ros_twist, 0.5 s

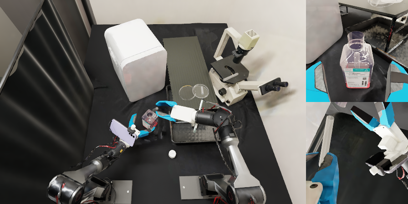R 309 -23 300, 40 81 -43, -91 30 -29, 12. L 330 44 122, 74 -59 -34, -63 -77 -4, 120. Camera -93 9 1052, 51 -1 -86, -4 -100 -1

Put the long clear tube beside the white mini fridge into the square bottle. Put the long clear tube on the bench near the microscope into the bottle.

right_twist: {linear: {x: -0.012, y: 0.008, z: 0.001}, angular: {x: 0.00, y: 0.00, z: 0.03}}
right_gripper: {position: 0.007}
left_twist: {linear: {x: -0.008, y: 0.014, z: -0.039}, angular: {x: 0.03, y: 0.08, z: -0.01}}
left_gripper: {position: 0.120}
